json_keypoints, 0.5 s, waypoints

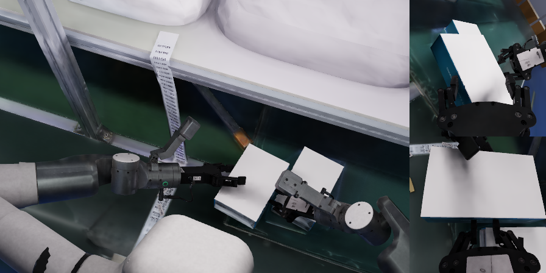R 357 -77 141, 19 71 -68, 98 -13 14, 23. L 363 37 167, 48 -83 -29, -49 -53 69, 70. Camera -62 -63 1279, 40 16 -90, 38 -93 0
{"right": {"points": [334.2, -162.1, 223.1, 336.1, -74.5, 138.2, 378.5, -80.1, 144.4]}, "left": {"points": [305.7, 136.8, 202.5, 341.0, 13.7, 198.3, 385.1, 61.2, 136.1]}}

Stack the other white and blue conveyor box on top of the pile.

{"right": {"points": [348.7, -183.2, 224.3, 350.1, -95.0, 140.1, 393.3, -100.4, 146.6]}, "left": {"points": [317.8, 108.1, 204.1, 349.8, -16.0, 202.0, 394.9, 29.2, 138.9]}}
